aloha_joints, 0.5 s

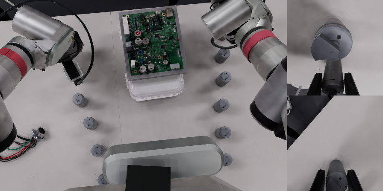R joints -64 -28 50 -30 -40 53 -16, 475 -294 56, 22 -24 -94, -75 -67 0, 34. L joints -72 25 -72 -34 -112 -51 38, 456 194 53, 13 5 -99, -37 93 0, 34. Camera 134 -9 944, 18 -2 -98, -10 -99 0
[-1.249, 0.439, -1.264, -0.601, -1.958, -0.895, 0.663, 0.39, -1.118, -0.497, 0.874, -0.526, -0.702, 0.920, -0.280, 0.39]

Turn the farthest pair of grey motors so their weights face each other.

[-1.242, 0.480, -1.269, -0.665, -1.946, -0.888, 0.806, 0.27, -1.049, -0.597, 0.894, -0.724, -0.718, 0.911, -0.409, 0.27]
